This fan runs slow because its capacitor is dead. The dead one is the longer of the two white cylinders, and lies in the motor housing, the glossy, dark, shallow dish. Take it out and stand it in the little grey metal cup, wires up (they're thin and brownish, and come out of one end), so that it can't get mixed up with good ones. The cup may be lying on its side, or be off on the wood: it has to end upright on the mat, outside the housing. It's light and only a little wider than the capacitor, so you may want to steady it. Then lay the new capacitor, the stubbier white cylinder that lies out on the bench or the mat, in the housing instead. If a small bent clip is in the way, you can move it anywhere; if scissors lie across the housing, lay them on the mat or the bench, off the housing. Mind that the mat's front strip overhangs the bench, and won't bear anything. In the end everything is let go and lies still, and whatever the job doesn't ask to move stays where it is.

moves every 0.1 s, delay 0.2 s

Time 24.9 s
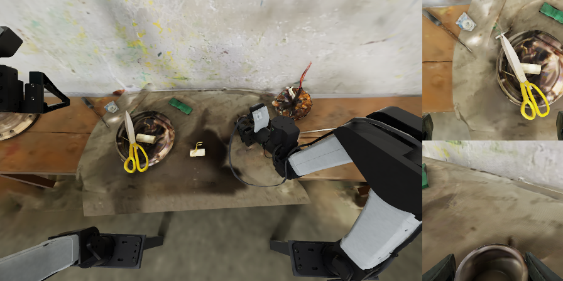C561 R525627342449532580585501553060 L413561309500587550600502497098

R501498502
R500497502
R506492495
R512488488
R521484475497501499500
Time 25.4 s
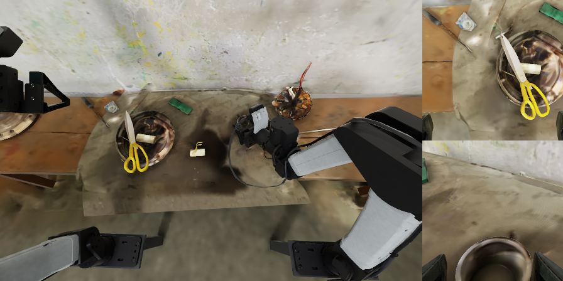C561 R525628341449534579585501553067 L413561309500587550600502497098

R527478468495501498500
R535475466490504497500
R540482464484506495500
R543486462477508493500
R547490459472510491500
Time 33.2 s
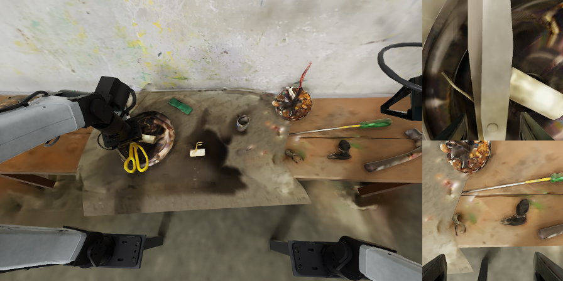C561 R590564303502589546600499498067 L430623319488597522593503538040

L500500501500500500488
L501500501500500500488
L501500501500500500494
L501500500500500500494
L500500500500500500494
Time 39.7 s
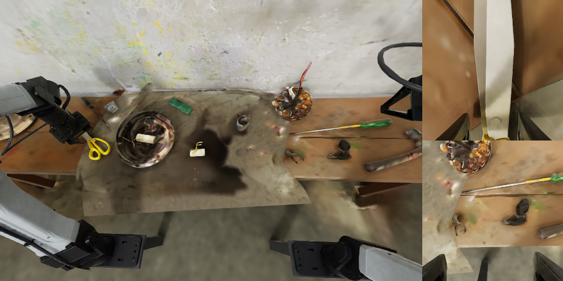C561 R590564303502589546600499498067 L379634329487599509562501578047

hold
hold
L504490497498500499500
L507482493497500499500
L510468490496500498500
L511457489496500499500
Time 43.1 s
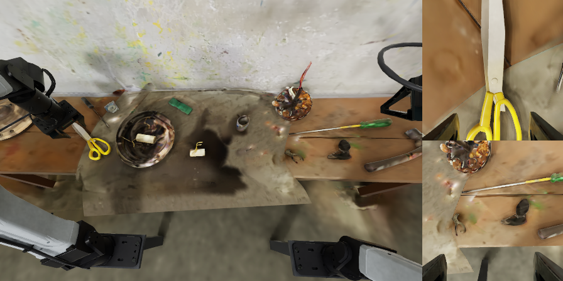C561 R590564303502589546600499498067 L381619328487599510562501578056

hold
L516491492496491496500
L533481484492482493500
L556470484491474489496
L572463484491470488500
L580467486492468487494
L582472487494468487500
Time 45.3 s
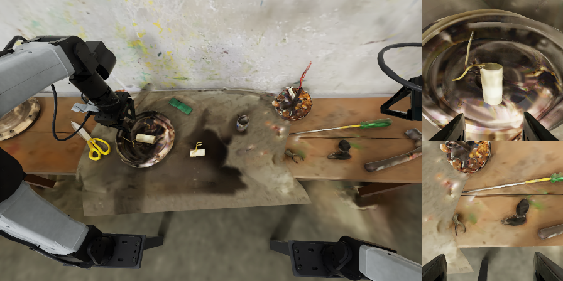C561 R590564303502589546600499498067 L432611326510599498514501599046

L500502497
L500501498
hold
hold
hold
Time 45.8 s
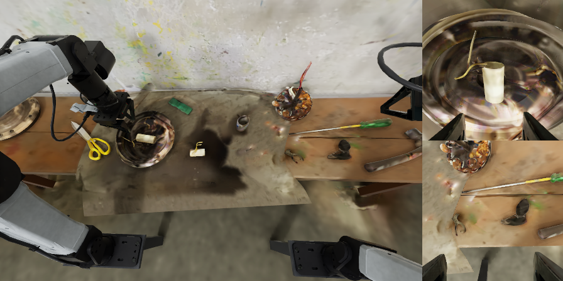C561 R590564303502589546600499498067 L432610326510599497514501599046

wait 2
L501511501
L501523500
L502533501
L503534505
L503529510504499500500
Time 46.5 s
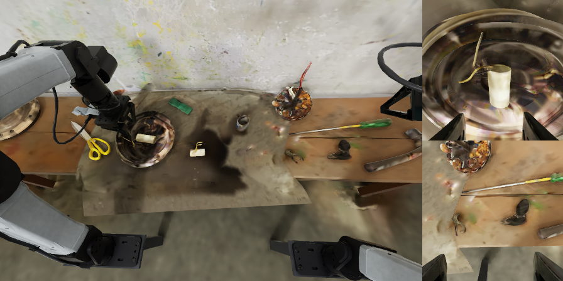C561 R590564303502589546600499498067 L432614324510599495514504599046

L504526511504500500500
L504523510503500500500
L504522509
L504521507
L503520506
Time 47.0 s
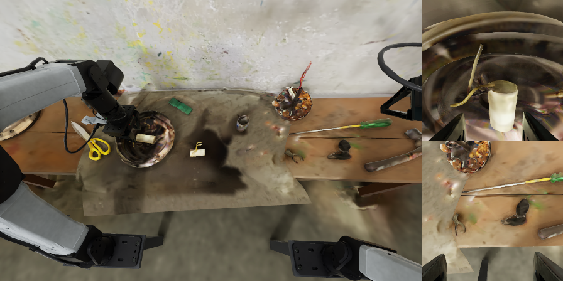C561 R590564303502589546600499498067 L433622324510599497513502599046

L503518505
L503517505
L503518504
L503517503
L503515503
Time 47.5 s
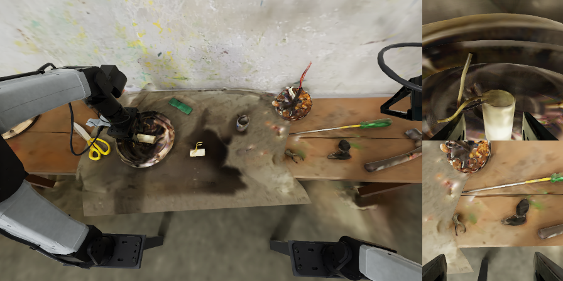C561 R590564303502589546600499498067 L433626325510599498513501599046

L502512503
L502510503500501500495
L502510502500501500495
L502509502499501500490
L502509502499501500490
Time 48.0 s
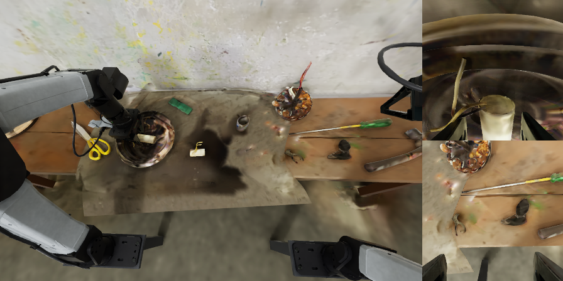C561 R590564303502589546600499498067 L433628325510599498513500599043

L502507502499501500490
L502504502500500500490
L501501501501500500490
L500500501501500500490
L500500500500500500495
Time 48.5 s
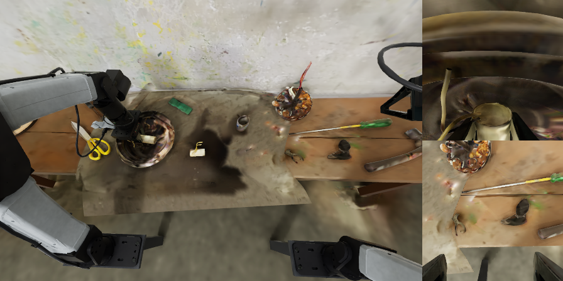C561 R590564303502589546600499498067 L434630325510599497514501599028

L500500500500500500495
L500500500500500500495
L500500500500500500505
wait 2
L500490495498500500500
L501480490496500500500
L504466491497501502500
L506452495500502502500
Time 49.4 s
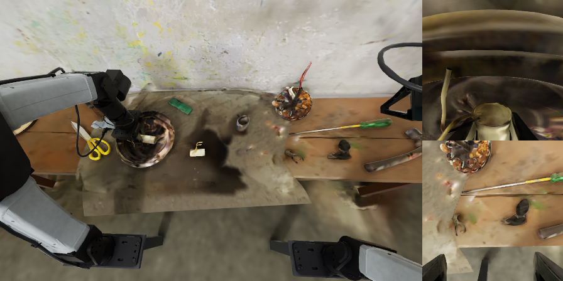C561 R590564303502589546600499498067 L434630325510599496514502599027

L514450503507507505500
L518452506512512508500
L527462508517518513500
L534469512521523515500
L538474514524526517500
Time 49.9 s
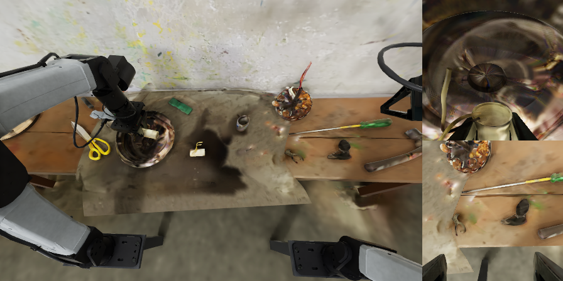C561 R590564303502589546600499498067 L441619325506600500523498597027

L539476516525527517500
L539478515525527517500
L539478515525527517500
L540476516526528517500
L542474517527528517500
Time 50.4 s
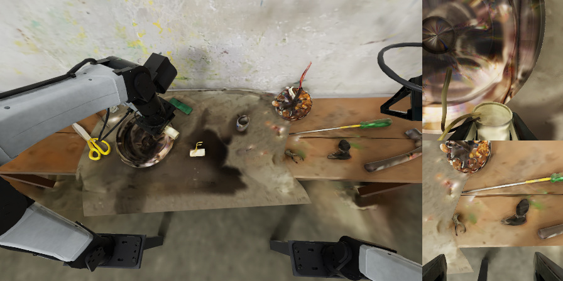C561 R590564303502589546600499498067 L461614326494597522558485580027

L543473518527529516500
L544474518527529516500
L545476518526529516500
L547477518527529517500
L549480518526528517500
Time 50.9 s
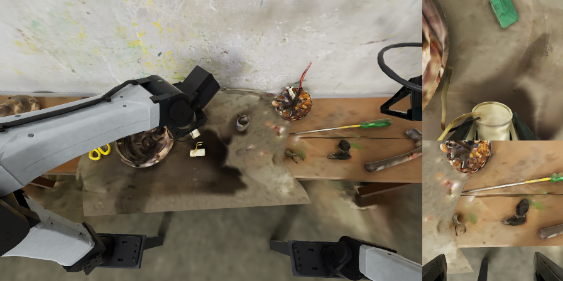C561 R590564303502589546600499498067 L481609327493587550587481545027

L550482517526528517500
L551479518527528517500
L554475519528529516500
L541482514521521512500
L527490508514513508500
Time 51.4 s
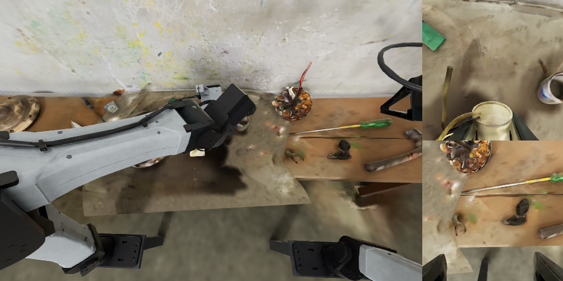C561 R590564303502589546600499498067 L502607328504571570600492503027

L512492507509505504500
L504490508507501501500
L501490509506499500500
L500490509506499500500
L500491508506498500500
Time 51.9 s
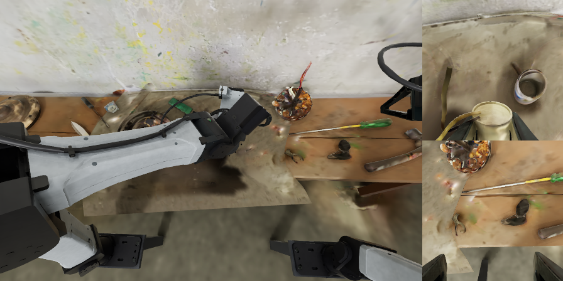C561 R590564303502589546600499498067 L511606328511565576599501485027

L500491508506498500500
L500492507505498499500
L500494505503499499500
L500497503
L499499502
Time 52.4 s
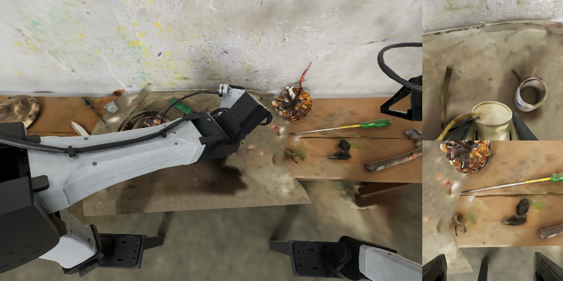C561 R590564303502589546600499498067 L511604330510561578599502486027

hold
hold
hold
L506496505505500498500
L511491510511499497500
L519489516519499495500
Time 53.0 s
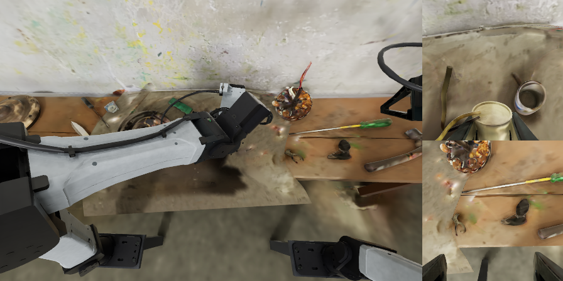C561 R590564303502589546600499498067 L512604330510560579599501486027

L523488519524499494500
L527489518526499494500
L528487517526499494500
L526488516524499494500
L524491514522500494500
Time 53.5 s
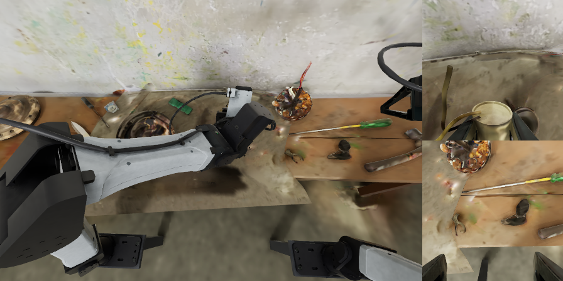C561 R590564303502589546600499498067 L518604336511542590599501487028

L519501511515501495500
L516510507510501497500
L512512503504501498500
L509512501501501499500
L508504500
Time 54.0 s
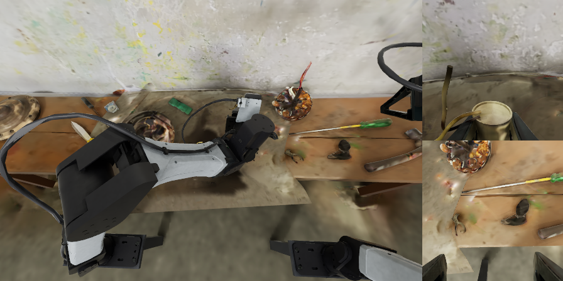C561 R590564303502589546600499498067 L524609341511524596599502488028

L508497500501502498500
L508493500501502497500
L508493500501502497500
L507493500501502497500
L507493500501502497500
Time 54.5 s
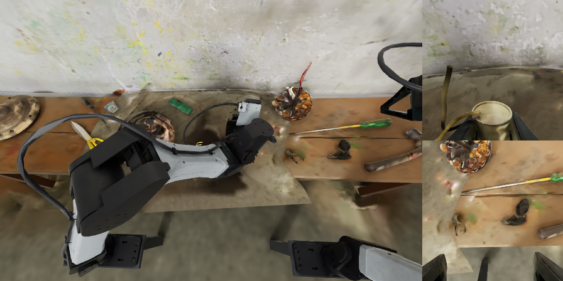C561 R590564303502589546600499498067 L525612341511524596599504488028

L507494500501502497500
L507495500
L506497499
L504499499
L502501500
hold
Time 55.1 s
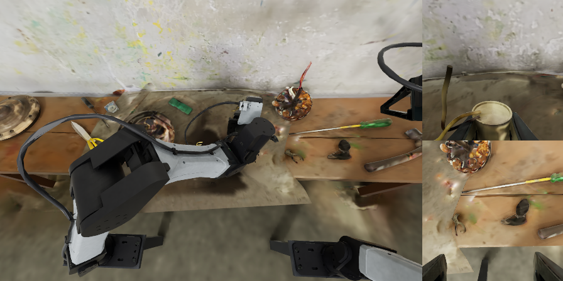C561 R590564303502589546600499498067 L526610341512523597599502487028

hold
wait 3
L498504500
L497506499
L497507498
L497509498
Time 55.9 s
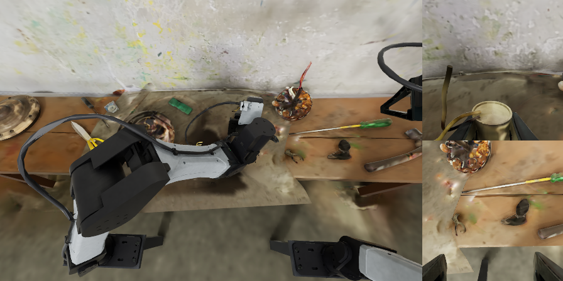C561 R590564303502589546600499498067 L527611341513523596599501486028

L497512498
L496513498
L496515498
L496515497
L496514497
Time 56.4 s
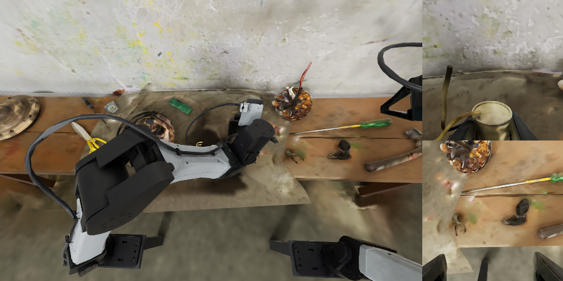C561 R590564303502589546600499498067 L527612341514522596599500486027

L495515497
L495515497
L495514497
L495515497
L495516497
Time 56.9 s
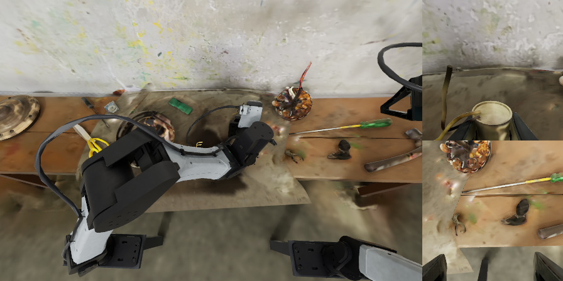C561 R590564303502589546600499498067 L527615341514522597599500486027

L495515497
L495516497
L495516497
L494514497
L494512497
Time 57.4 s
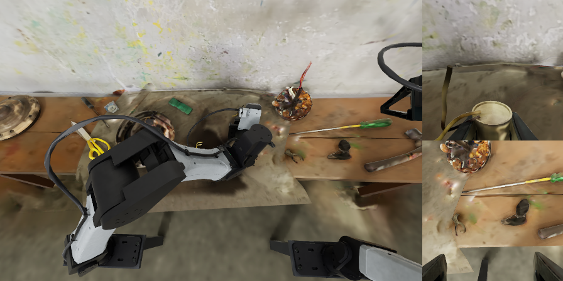C561 R590564303502589546600499498067 L527618341514522597599500486027

L494509497
L495508497
L495508497
L495508497
L496507497
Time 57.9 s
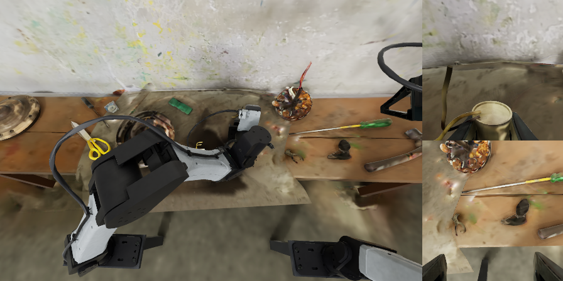C561 R590564303502589546600499498067 L527619341514522597599500486027

L497504498
L499502499
hold
hold
hold
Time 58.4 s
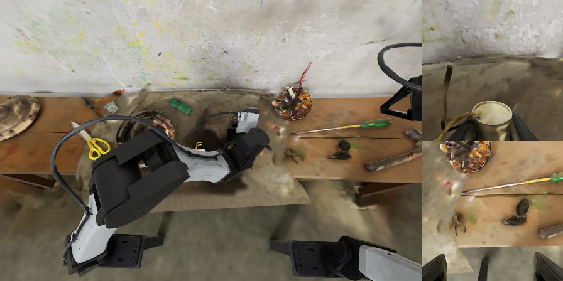C561 R590564303502589546600499498067 L526621340513523596599502486027

L500500500500499500527
L500500500500499500527
L500500500500499500517
hold
hold
hold
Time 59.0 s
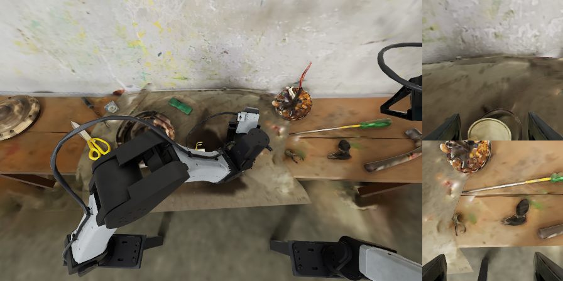C561 R590564303502589546600499498067 L526621340513523596599502486053

L497496491
L494493480501498499500
L490484464500497502500
L486470454499497503500
L492448463501499498500
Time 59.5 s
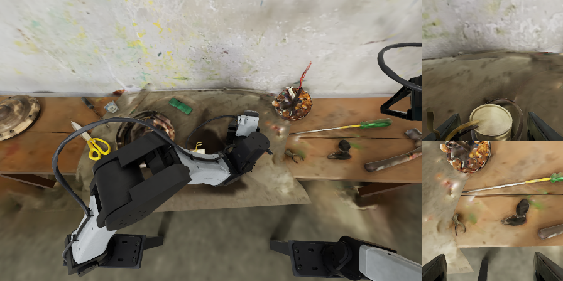C561 R590564303502589546600499498067 L525624337512524596599504487053

L497438477503500494500
L497456492502500495500
L493480498
L492494500
L493495500
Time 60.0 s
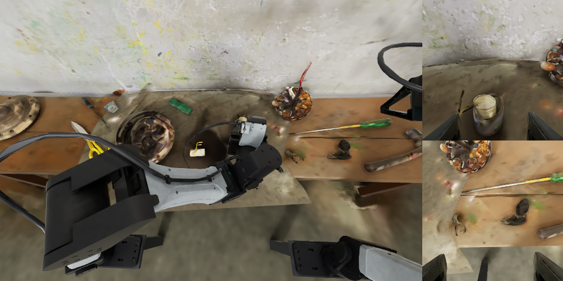C561 R590564303502589546600499498067 L526610324514522596599501485053

L493494500
L493494500
L494492500
L496490501
L498492502
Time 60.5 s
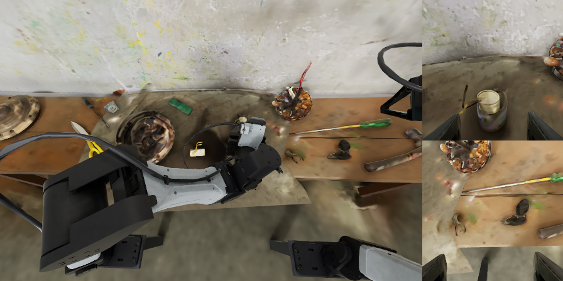C561 R590564303502589546600499498067 L525611324514524596599503485053

L499497502
hold
L500502500
L501502500
L501502500
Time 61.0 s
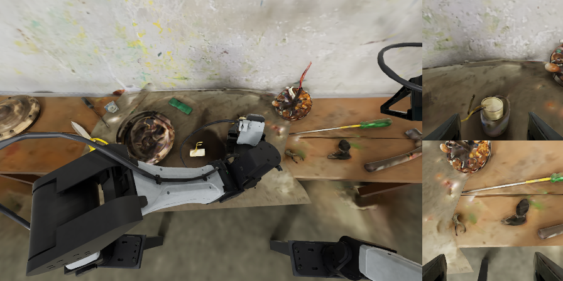C561 R590564303502589546600499498067 L524608324513523596599502486053

L501502500
L501502500
L501502500
hold
hold
hold
L501502500
L501502500
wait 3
L497507497495507506500
L493513495490515511500
L483516490484523518500
L477509486481529521500
L475502483480532520500
L475502479480533520500
L474509476479534522500
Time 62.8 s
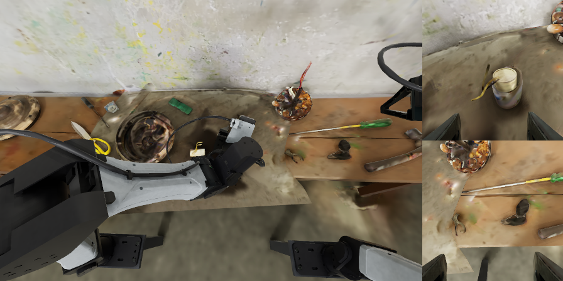C561 R590564303502589546600499498067 L517614323524541588593514467053

L472514473478534523500
L469515472478535523500
L467513471478535522500
L467509471479535521500
L469503472479534520500
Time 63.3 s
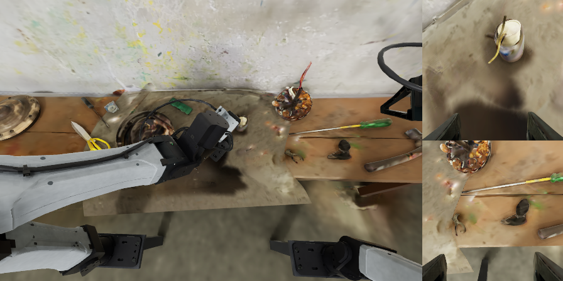C561 R590564303502589546600499498067 L503615319537568563572522434053

L471497473480534518500
L469495473480534518500
L467496474480534518496
L466499474479533518500
L464505472477534520500
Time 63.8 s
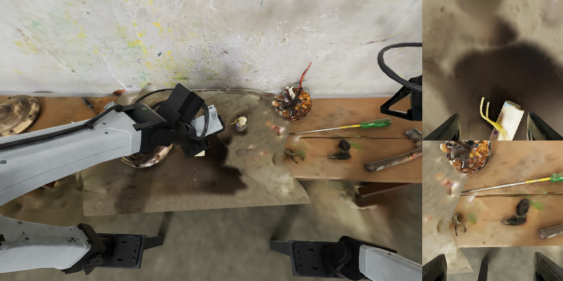C561 R590564303502589546600499498067 L489616315533589532540518410053

L460508469475534522500
L473505481482525515500
L487501494489514508500
L496499497494507502500
L500498496496504500500
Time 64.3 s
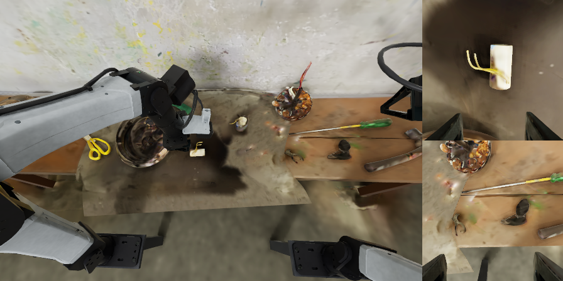C561 R590564303502589546600499498067 L477616313517598505508504400050

L500499494496503500500
L501499494497503499500
L502499495497502499500
L502499496497502499500
L502499496497501499500
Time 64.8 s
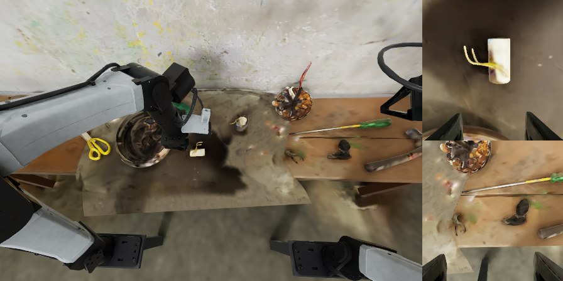C561 R590564303502589546600499498067 L477616313515599503504502400050

L502500497
L501501497
hold
hold
hold
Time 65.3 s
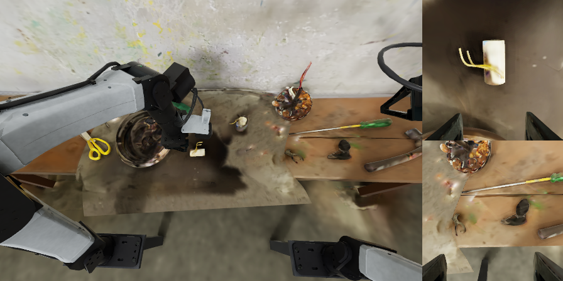C561 R590564303502589546600499498067 L477615312516599500503500400050

hold
L503510500
L507521499
L509531499
L508534499
L509529500
L509523502503500499500
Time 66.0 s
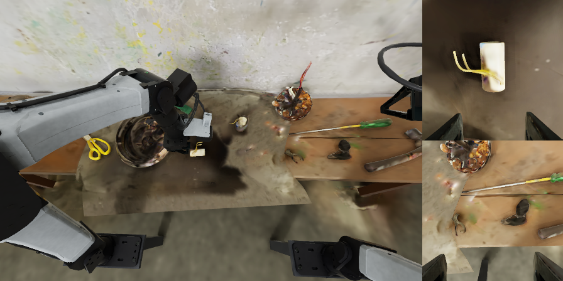C561 R590564303502589546600499498067 L478621311515599498503498400050

L508519503503499498500
L507517502
L506515501
L506513500
L505511499
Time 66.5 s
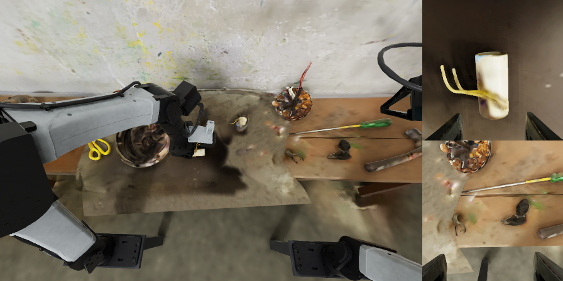C561 R590564303502589546600499498067 L479629312516599499502498400050

L504512498
L504513498
L503512498
L503509498
L502506498
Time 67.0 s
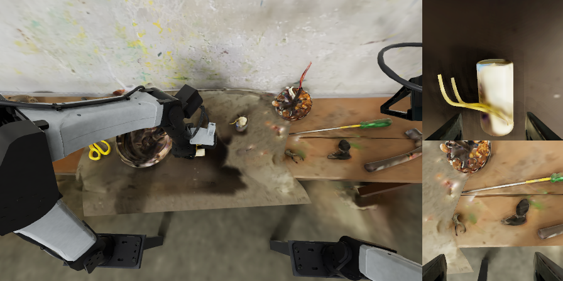C561 R590564303502589546600499498067 L480632312516599500503499400050

L502505497500499500495
L502505497500500501495
L501504497500500501490
L501502499500500500490
L499501500500499500490
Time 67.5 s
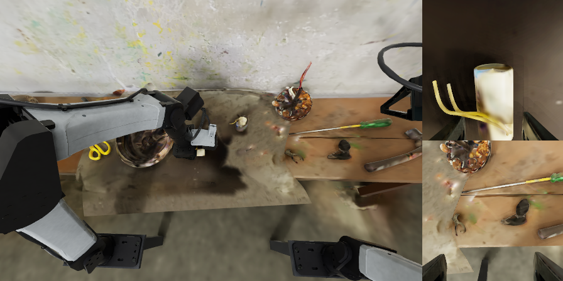C561 R590564303502589546600499498067 L481634312516599500503499400044

L499500501501499500490
L499500501501500500490
L499499501500500500490
L499498501501500500490
L500498501501500500490
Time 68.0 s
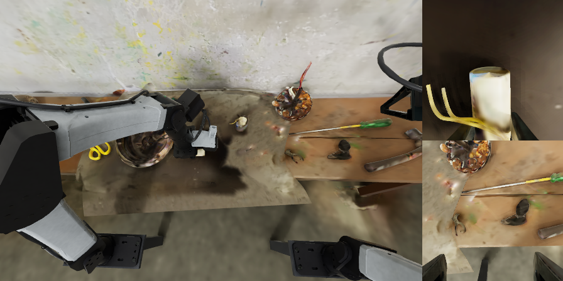C561 R590564303502589546600499498067 L481634311516599500503499400027

L499498501500500500495
L499498501500500500495
L500498501501500500495
L500498500500500500505
hold
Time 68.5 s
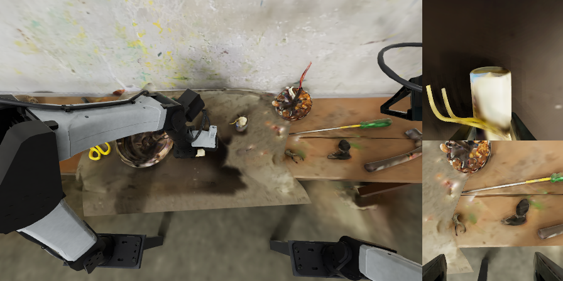C561 R590564303502589546600499498067 L481634311516599499503499400026

L500498501
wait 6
L501499501
hold
hold
hold
L498490498499500501500
L495481494498500503500
L492467494497500503500
